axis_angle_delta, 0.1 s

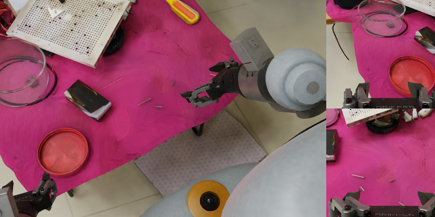R 406 -81 109, 62 20 -76, 32 -95 1, 90. L 363 313 105, 72 -13 -68, -18 -98 0, 62. Camera 11 204 850, 44 -22 -87, -46 -89 0

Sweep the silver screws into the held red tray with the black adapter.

right position: 1.4 2.7 -0.3; rotation: -0.16 0.53 0.83 0.9; gripper: 8.8
left position: 0.7 -0.4 -0.8; rotation: 0.30 0.91 0.27 0.9; gripper: 5.9
